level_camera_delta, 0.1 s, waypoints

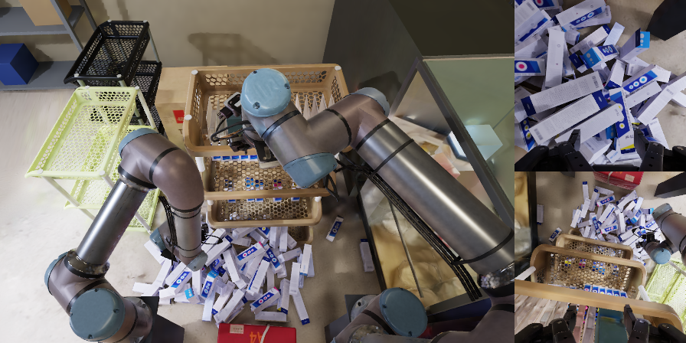R -1 579 470, -4 92 40, -98 4 -20, 63. L -296 1273 487, -8 100 1, -91 -7 -41, 71. Camera 1028, 0 83 56, 100 1 0

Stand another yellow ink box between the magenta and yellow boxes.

R499499500499500501499 L430550520488487481501
